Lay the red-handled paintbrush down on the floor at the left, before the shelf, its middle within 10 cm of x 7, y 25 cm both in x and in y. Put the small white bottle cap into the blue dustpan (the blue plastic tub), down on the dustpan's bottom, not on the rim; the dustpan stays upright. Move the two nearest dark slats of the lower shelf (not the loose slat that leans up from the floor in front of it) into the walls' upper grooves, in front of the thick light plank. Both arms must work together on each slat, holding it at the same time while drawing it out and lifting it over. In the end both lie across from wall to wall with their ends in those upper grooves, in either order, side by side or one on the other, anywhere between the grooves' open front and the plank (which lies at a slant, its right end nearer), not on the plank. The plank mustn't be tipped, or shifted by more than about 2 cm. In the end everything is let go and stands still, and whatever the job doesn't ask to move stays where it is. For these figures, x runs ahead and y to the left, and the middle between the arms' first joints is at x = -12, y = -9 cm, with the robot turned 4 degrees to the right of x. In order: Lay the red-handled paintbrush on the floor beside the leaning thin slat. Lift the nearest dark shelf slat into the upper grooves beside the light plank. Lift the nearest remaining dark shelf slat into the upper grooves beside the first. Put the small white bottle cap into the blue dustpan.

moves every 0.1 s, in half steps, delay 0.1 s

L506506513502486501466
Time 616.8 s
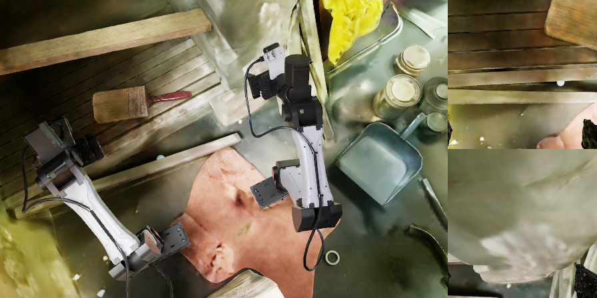C574 R527754381462558572589501546094 L406754321480589542589499545094

L511514525503470502466
L513518533505456503482
L507512532509444505500
L504506533513440505500
L507508532515438506500
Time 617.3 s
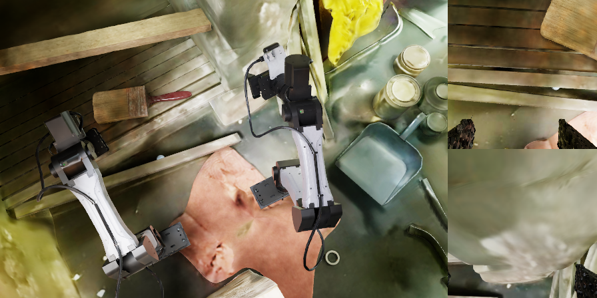C574 R527754381462558572589501546094 L411758327475589537583499556061

L517516538512444503500
L526522543511448502500
L531528551508452502500
L532536552506456501500
L533536550506456501500
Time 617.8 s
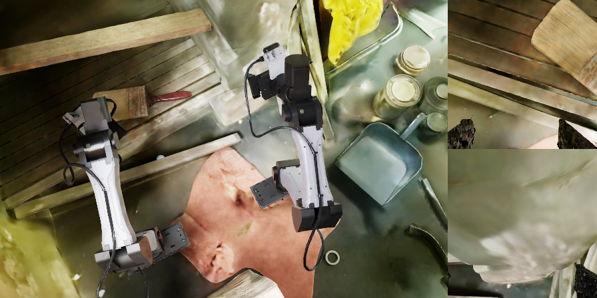C574 R527754381462558572589501546094 L419763335467588533567497575061

L532536549506456501500
L533534550508456502500
L533532550508456502500
L534524553511456504500
L536518554514458504500
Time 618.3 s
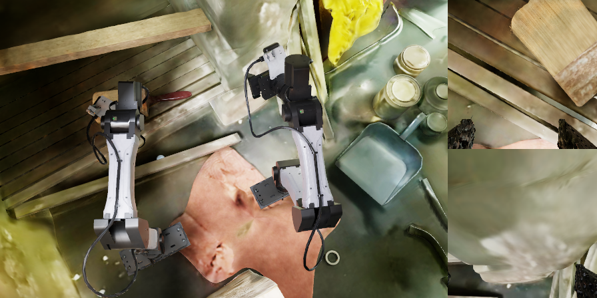C574 R527754381462558572589501546094 L430773345463589525551497586061

L535520551513458505500
L537522547511458504500
L537526547510458506500
L537530543508460507500
L536532537505462508500
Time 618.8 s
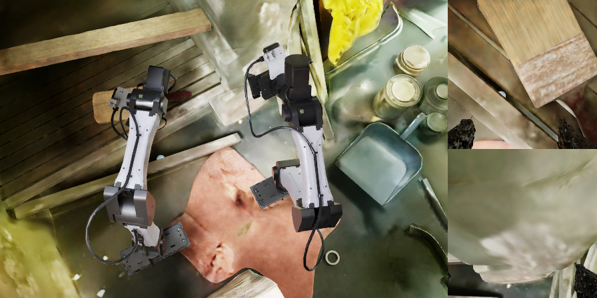C574 R527754381462558572589501546094 L440780357459588522532491594061

L535534532499464509500
L518520513497472510500
L513518510497478510500
L507514504494482510500
L510514511494484510500
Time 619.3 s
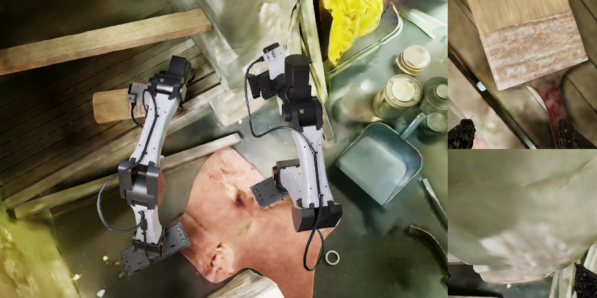C574 R527754381462558572589501546094 L448787366456588518517488598061

L507514504492488509500
L504512498491492511500
L500506496491494511500
L500504500494496510500
L498508499491498511500
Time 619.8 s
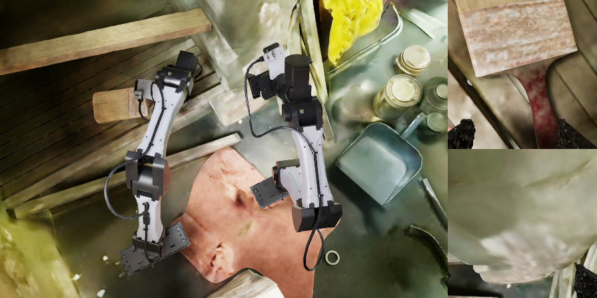C574 R527754381462558572589501546094 L452790370456588517512487598061

L498508496491498511500
L498508499491498511500
L499506497491500511500
L496506495491500511500
L493504489491500511500
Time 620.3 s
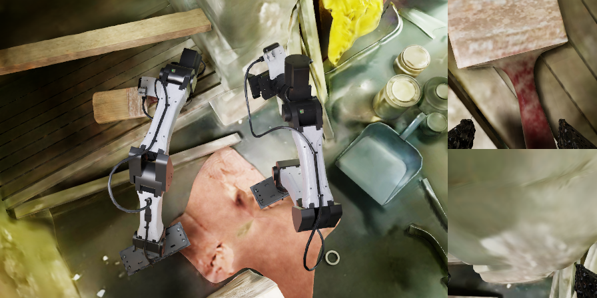C574 R527754381462558572589501546094 L454791373456588518512486598061

L491502488491498511500
L489500487491498511500
L489500487491498511500
L489500487491498511500
L489500487491498511500
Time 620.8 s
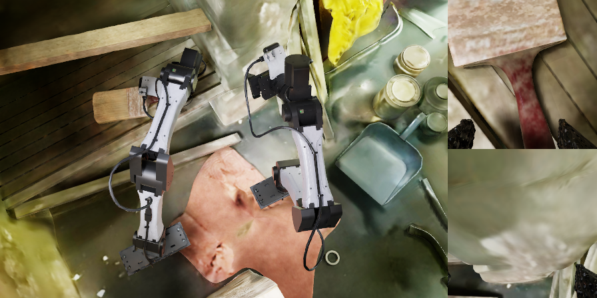C574 R527754381462558572589501546094 L454792373456588517512487598061

L490500485492500509500
L492500486493500508500
L493498491495500504500
L497500494
hold
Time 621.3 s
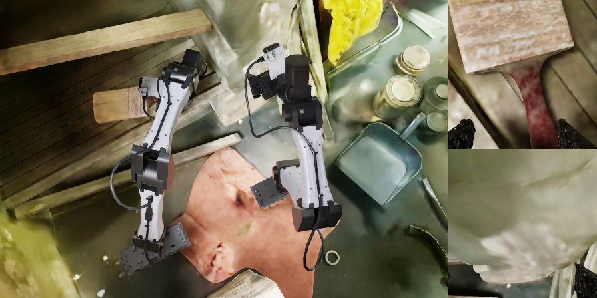C574 R527754381462558572589501546094 L453792372452586514512491599061

hold
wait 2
L498510515
L495516525503502499500
L492520533
L494514526505502499500
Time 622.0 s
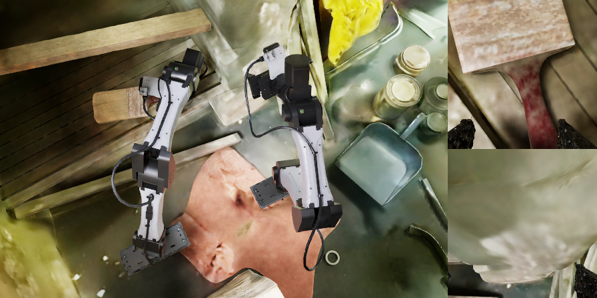C574 R527754381462558572589501546094 L453793372451586513512492599061

L493510528506502497500
L489510526506502497500
L486514524
L486518524
L488516521
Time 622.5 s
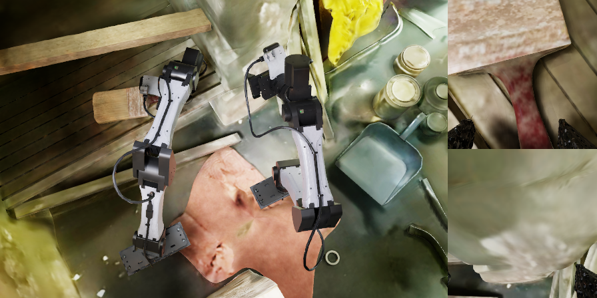C574 R527754381462558572589501546094 L452795375452586514512491599061

L488520516500502500500
L487522513
L488520512
L489514510
L490512508
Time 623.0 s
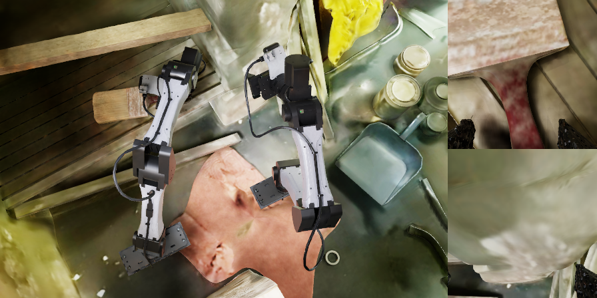C574 R528754381462558572589501546094 L452797376451586514512491599061

L490512508
L490510508
L490510506
L492508505
L495506504
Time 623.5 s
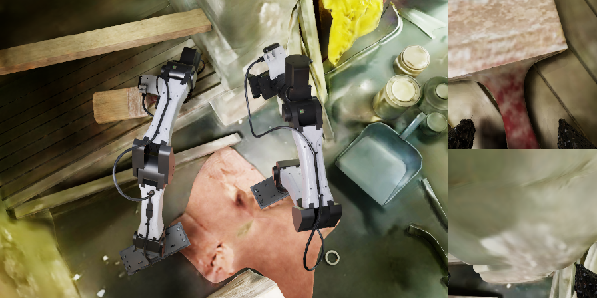C574 R528754381462558572589501546094 L451798376452586514512491599061

L500500504
hold
hold
hold
hold
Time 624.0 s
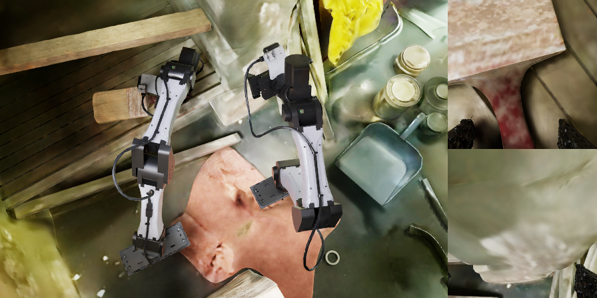C574 R528754381462558572589501546094 L451799377452586515513490599061

L499498497498500499460
L501500498498500499460
L501498498498500499460
L500500496497500498475
L501502494496500500479
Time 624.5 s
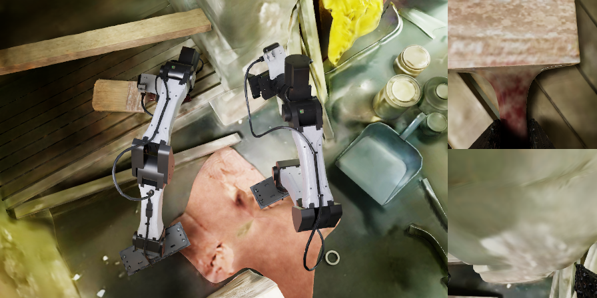C574 R528754381462558572589501546094 L450798378451586516513489599022

L501502494497500498479
L501502494497500498479
L501478494500500500490
L499454495503500499490
L488436472512498500490
L478426455520494502490
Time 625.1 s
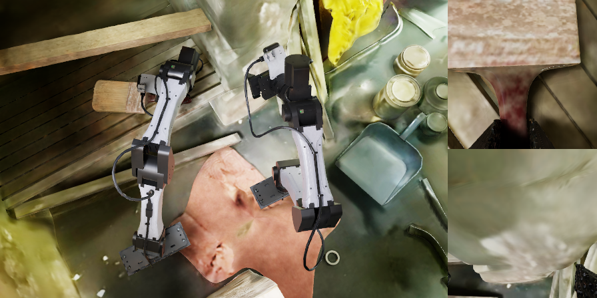C574 R528754381462558572589501546094 L450797376452587514513491599022

L471424432521492503490
L466406436530488501490
L465408442534486501490
L465422442533484503490
L462438438530482504490
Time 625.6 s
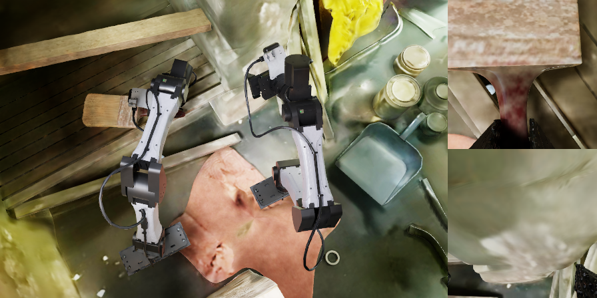C574 R528754381462558572589501546094 L446790361452587512511492599021

L462444438529480506490
L458446438529480506490
L456448437531480507490
L454452436531478507490
L452456435530478508490
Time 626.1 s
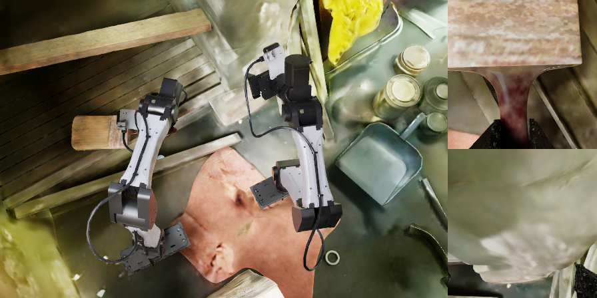C574 R528754381462558572589501546094 L440787344451587510502490599021

L451464437530476508490
L450470436530476508490
L449478437530476508490
L448482439532476509490
L448490442531474511490
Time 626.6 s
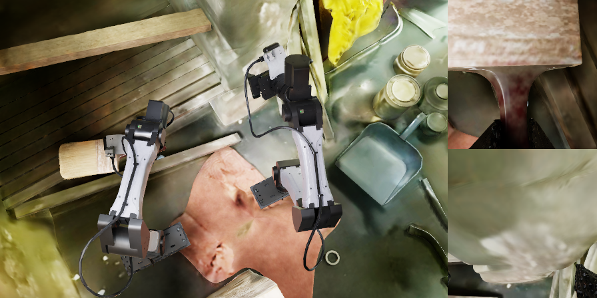C574 R528754381462558572589501546094 L433786328451587508490485598021

L447498443531474511490
L446506450531474511490
L447514452531474511490
L449522461531474511490
L449528468531474511490
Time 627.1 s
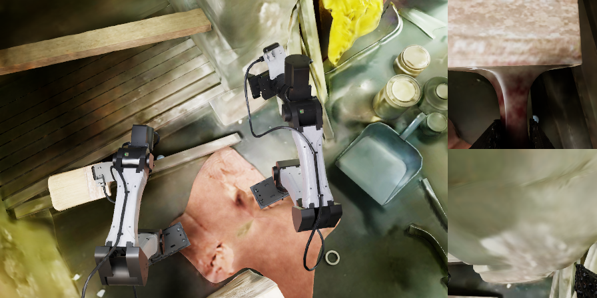C574 R528754381462558572589501546094 L425792313450587505476480595021

L450536475532474512490
L453540482532474512490
L455546490532476512490
L457548498532476512490
L459554506531478514490
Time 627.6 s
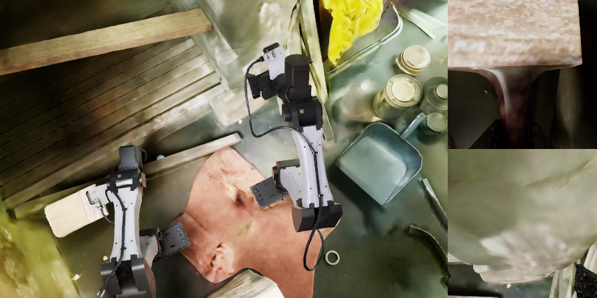C574 R528754381462558572589501546094 L418805301449586501461476589021

L461554514533480515490
L462556522533482515490
L460558528535482516490
L462560533533484515490
L464564537533486515490
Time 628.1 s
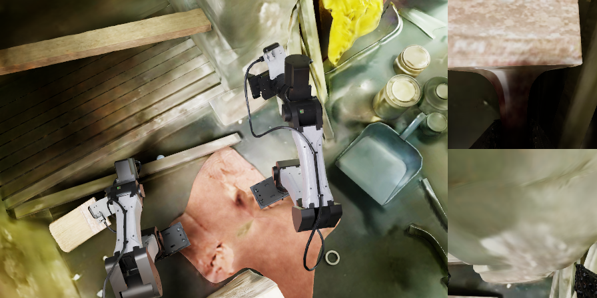C574 R528754381462558572589501546094 L414821296449586499450472582021

L468562542533490515490
L471562546533492515490
L473562549530496516490
L475560550529498515490
L479560548524502514490
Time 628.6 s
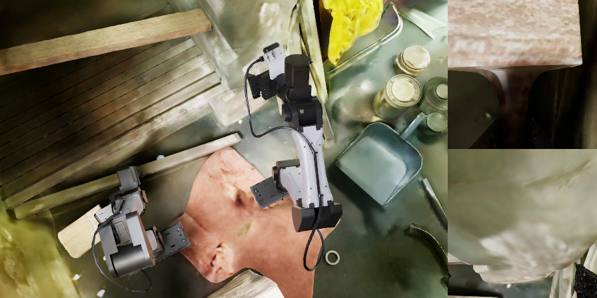C574 R528754381462558572589501546094 L413839294450586496446472579021

L480558549522506513490
L485558545518512513490
L490558541513520513490
L494556534506528510490
L496550530502534508490
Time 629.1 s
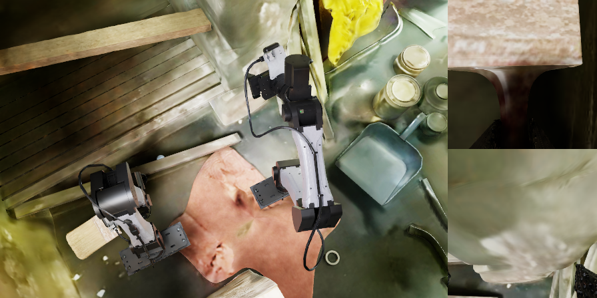C574 R528754381462558572589501546094 L414856292451587493450478584021

L492528537508528510490
L492516533507526509490
L492510530506526510490
L496510519502524508490
L497510510500516507490
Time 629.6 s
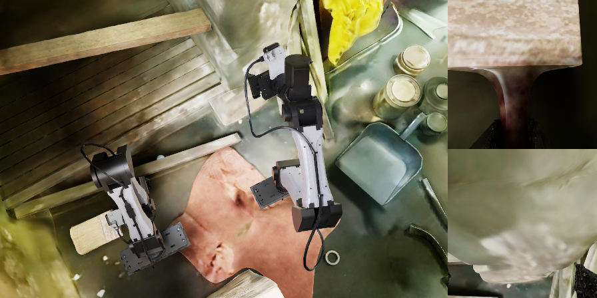C574 R528754381462558572589501546094 L416865290452588494464487592021

L494504510505508508490
L491502511505504508490
L491500511507502509490
L491500511507500509490
L491500511507498509490
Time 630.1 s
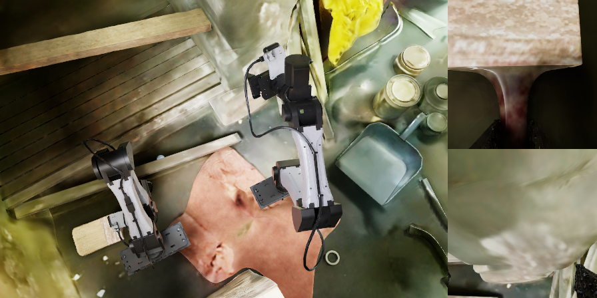C574 R528754381462558572589501546094 L417869287453588491468492594021

L491502511505498508490
L491500511507498509490
L491498511508498507490
L493494512508498507490
L492492514508498507490
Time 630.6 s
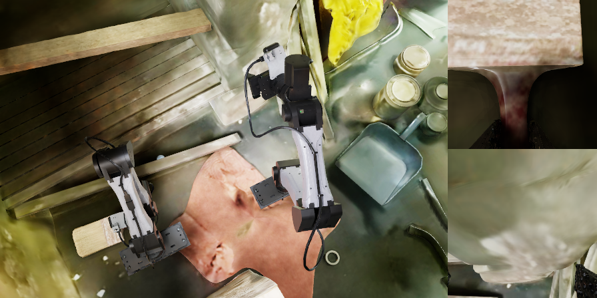C574 R528754381462558572589501546094 L417870286453587489468494595021

L492492514508498507490
L492492514508498507490
L493492512508498507490
L493492512508498507490
L491494511508498507490
L491494507506498506490
L494494503
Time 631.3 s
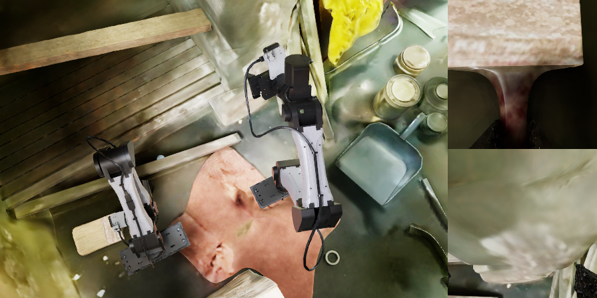C574 R528754381462558572589501546094 L417870288452587492468491594021

L495494497
L497496494
L499496495
L500498493
L500498496
